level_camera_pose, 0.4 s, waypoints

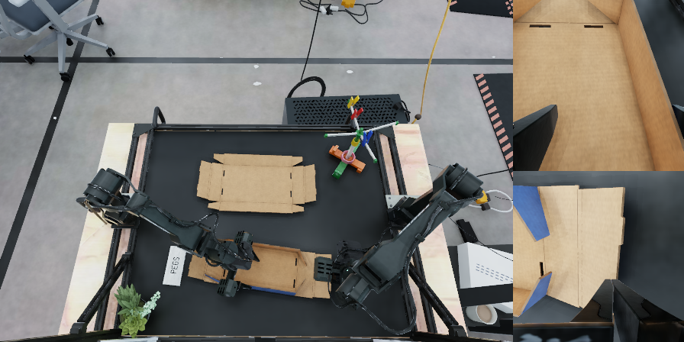R 225 944 100, -28 96 4, 95 28 -12, 0. L -16 978 111, 68 66 -31, -28 -16 -95, 80. Camera 1025, 0 91 42, 100 0 0
R556736275472596504595528488000 L496744278568566469472484405080

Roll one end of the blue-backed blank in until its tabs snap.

R562738276463593506592538489000 L496745278567567468472484405080
